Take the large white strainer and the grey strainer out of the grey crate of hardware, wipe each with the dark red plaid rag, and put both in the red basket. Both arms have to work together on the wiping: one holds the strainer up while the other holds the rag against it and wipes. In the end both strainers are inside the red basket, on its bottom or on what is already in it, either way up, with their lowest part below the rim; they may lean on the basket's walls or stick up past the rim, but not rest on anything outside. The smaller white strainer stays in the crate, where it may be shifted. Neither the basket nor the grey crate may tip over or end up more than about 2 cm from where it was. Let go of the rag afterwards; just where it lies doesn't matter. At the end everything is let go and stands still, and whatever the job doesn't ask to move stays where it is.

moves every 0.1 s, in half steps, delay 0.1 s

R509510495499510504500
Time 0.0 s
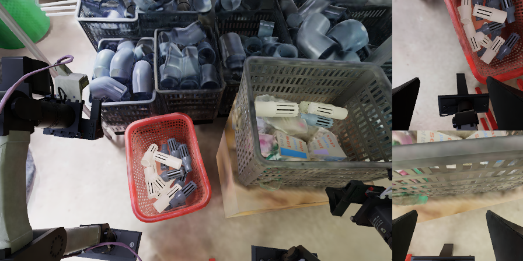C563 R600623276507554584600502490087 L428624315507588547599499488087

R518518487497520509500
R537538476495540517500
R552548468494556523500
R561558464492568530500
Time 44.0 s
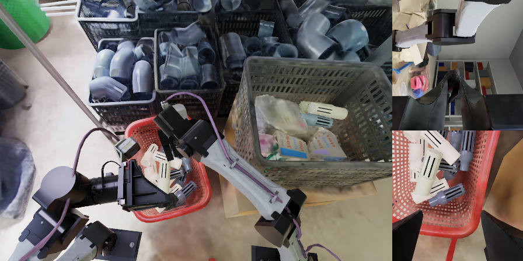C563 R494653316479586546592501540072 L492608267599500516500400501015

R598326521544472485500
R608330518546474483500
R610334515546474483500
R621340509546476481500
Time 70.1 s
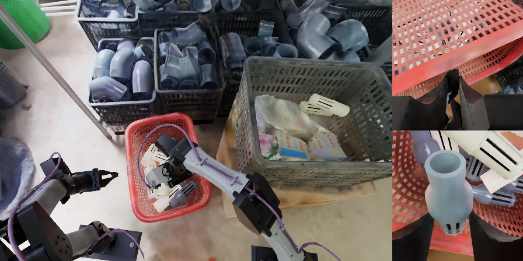C563 R490701304479597486441499581044 L422700301527587542483461591014

R497616505502444475490 L410640480455478523490
R500598500501454480490 L410638484455478523490
R501578496500470486490 L416642481457476523490
R501568492496480490490 L418646478457474523490
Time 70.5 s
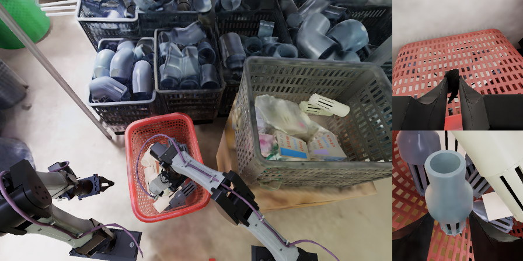C563 R489719306496599484423507564044 L411724298517596523474482595014

R502558490495488493490 L427638475461474522490
R504552487493490493490 L432630476465474522490
R506552485493492493490 L442606481473480520490
R509556482493494491490 L453588485478484518490
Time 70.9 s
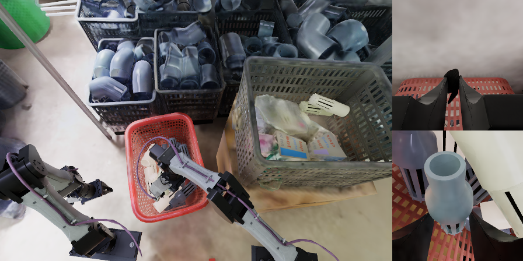C563 R489724307498599484420509560044 L402746294509599507464497593014

R509556480493496491490 L466566491486490512490
R511556482495496493490 L475556496491494509490
R511554482495498493490 L481544497493498509490
R511554480495498493490 L485538496495498507490
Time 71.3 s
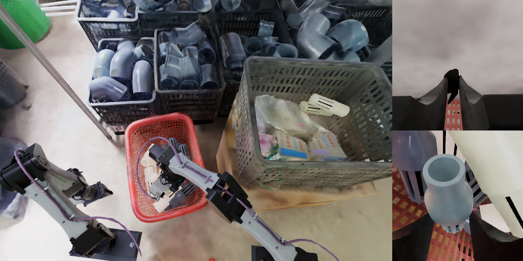C563 R488725307499599483420510559044 L399756293505600502459501591014

R511554482495498493490 L487530496495500507490
R513554482495498493490 L488526498495500505490
R511554482495498493490 L486520498495500505490
R513554482495498493490 L486516500497500507490
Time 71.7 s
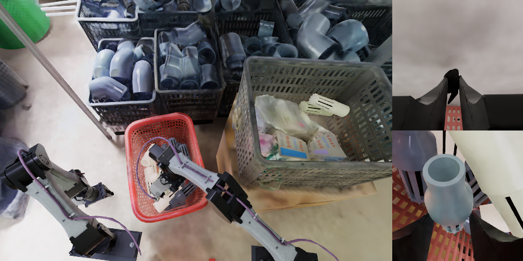C563 R488725307499599483420510559044 L399759293505600501459501591014

R513554482495498493520 L488512498497500507535
R513554482495498493520 L489512496495500505535
R513554480495496493518 L493512493495500505527
R520544475490496489500 L491512493495500505500
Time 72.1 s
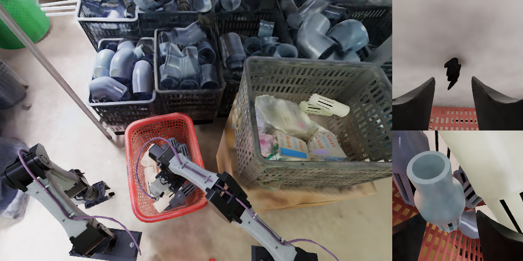C563 R487727307498599484420508559062 L398760294504600502459500591048

R516532475493498491500 L493512493495500505500
R509522480493498495500 L493512493495500505500
R509520480493498495500 L493512493495500505500
R507520481493496495500 L493512493495500505500
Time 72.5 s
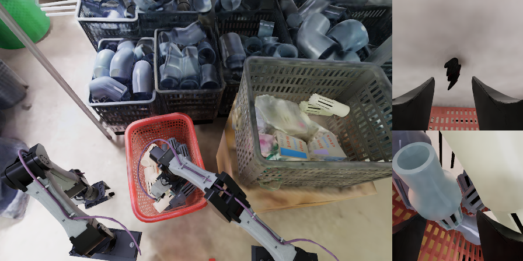C563 R488729307500599483420510559062 L398760294504600502459500591048

R507520483493498495500 L493512493495500505500
R507518483495498495500 L493510495494500503500
R507518483495498497500 L492506499
R505518483495496497500 L494502501
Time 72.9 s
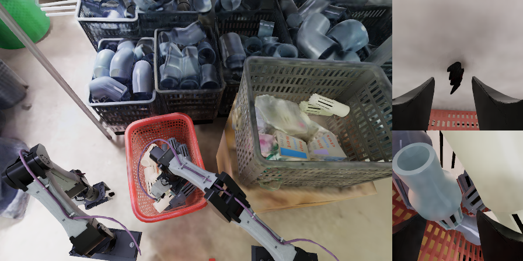C563 R489729307500599483420510559062 L398761293503600500459501591048

R509518480493496495500 L498502500
R509518480493498495500
R507518483495498495500
R507518483495498497500
R507518483495498497500
R509518480493498495500
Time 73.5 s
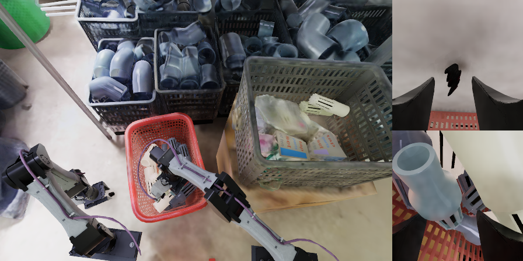C563 R489729307500599483420510559062 L397761293502600500459501591048

R509518480493498495500
R509518480493498495500
R507518483495496497500
R506494487498496498500 L500478500503500504500
R508470489498498500500 L500458500507500505500
R514420484503496506500 L493422509512500512500
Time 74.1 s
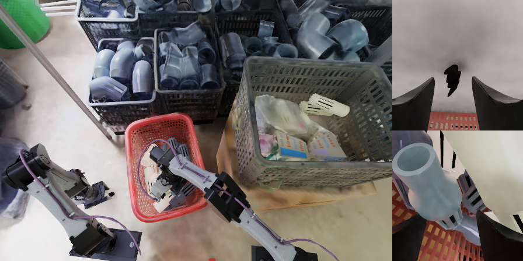C563 R489730306501598483420511559062 L397761293502600499459502591048

R512360486508496515500 L481392521519500517500
R515312477513494520500 L467396537523500521500
R519298465514492522500 L466412540523500521500
R530318449511492519500 L478436526517500516500
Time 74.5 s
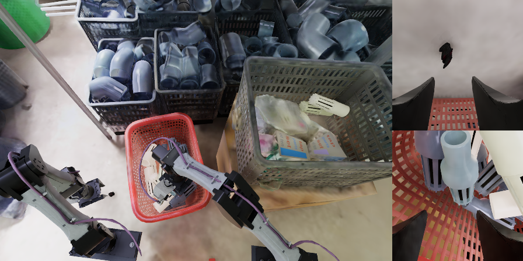C563 R493712303497599486420506559062 L395747295494600508459491591048

R537342438508490515500 L486448516512500510500
R533382442504490510500 L488458516511502508500
R529408451503492506500 L488462514509502509500
R521452464500494502500 L493468509509502507500
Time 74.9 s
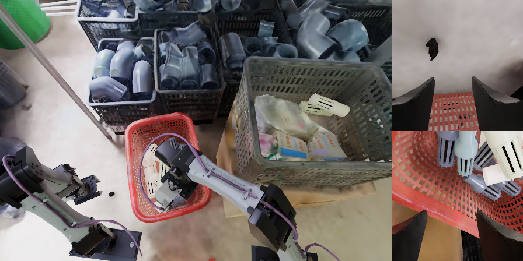C563 R497687297488599493418494557062 L392741298489599513459484590048

R516480473 L493472509507502507500
R513494480496496499500 L497478507507502505500
R511494482 L497480507505500505500
R511494482 L497482505505500503500
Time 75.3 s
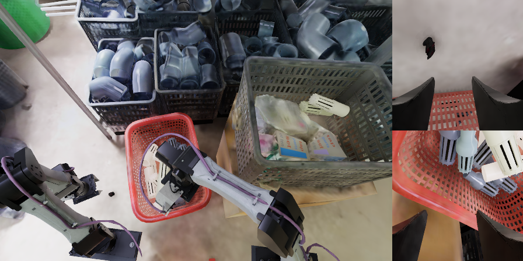C563 R498683296487599494418493557062 L392739299488598514459482590048

R511492482 L497482507505502503500
R511492482 L497482507505502503500
R511494482 L497482507505502503500
R509494482 L495482507507502505500
R511494482 L495482507507502505500
R511492482 L497482507507502503500
R511494482 L495482509507502505500
R509492482 L495482509507502505500
R509492482 L495482509507502505500
R509492482 L495482509507502505500
R509492482 L495482507507502505500
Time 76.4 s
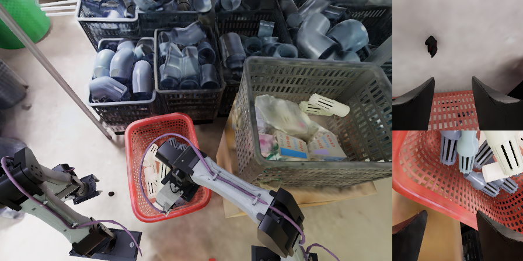C563 R498683295488599493418494557062 L392739298488598514459482589048

R509492482 L495486507
R509492482 L499492504
R509492482 L500496502
R506490485 L500496502
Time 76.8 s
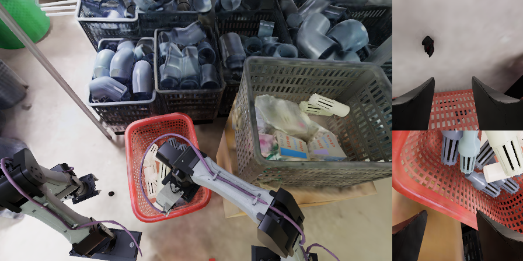C563 R499683295488599493418495557062 L391737299486598516460480589048

R500490490 L500496502
R499492492 L500496502
R501498496 L500496502
R501502496 L500496502
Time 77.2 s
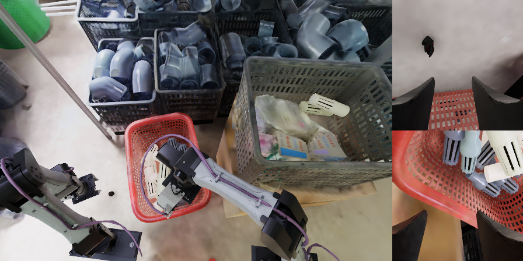C563 R499682294488599493417494556062 L391737299486598516460479589048

R501502496 L500496502
R499502496
R499502496
hold
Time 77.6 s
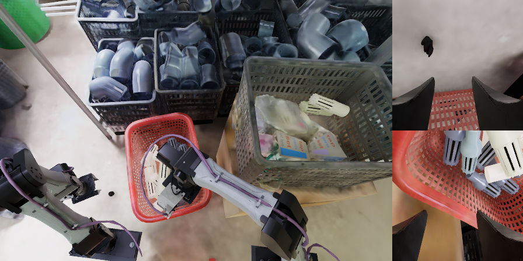C563 R500682294488599492417494556062 L391737299486598517460479589048

hold
hold
hold
hold
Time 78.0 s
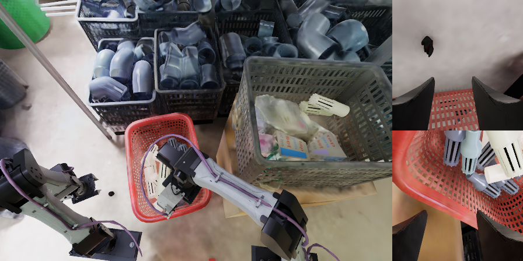C563 R499682294488599492417494556062 L391737299486598517460479589048

hold
hold
hold
hold
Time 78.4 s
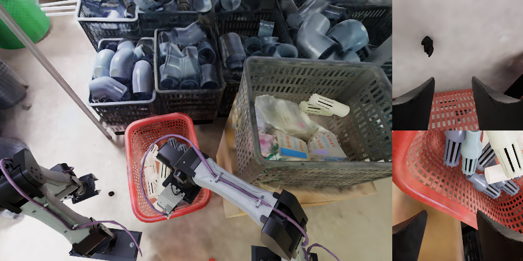C563 R499682293488599492417494556062 L391737299486598517460479589048

hold
hold
hold
hold
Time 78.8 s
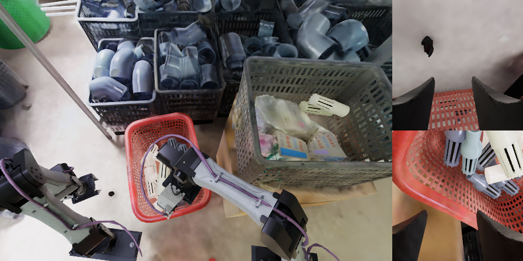C563 R499682293488599492417494555062 L391737299486598517460479589048

done
